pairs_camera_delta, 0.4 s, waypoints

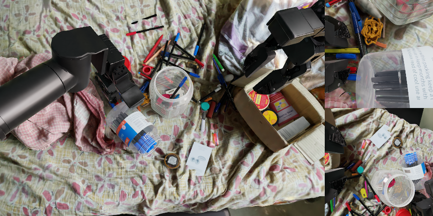R 214 -66 558, -35 43 83, -39 -87 29, 28. L -134 -46 797, -1 32 95, -80 57 -20, 24. Camera 753, 0 -32 -95

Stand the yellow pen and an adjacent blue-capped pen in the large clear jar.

R: position x=+0 y=+0 z=+0 rotation rx=+0.0 ry=+0.0 rz=+0.0 grip=+1 | L: position x=+0 y=+2 z=+1 rotation rx=+0.0 ry=+0.1 rz=+0.4 grip=-8
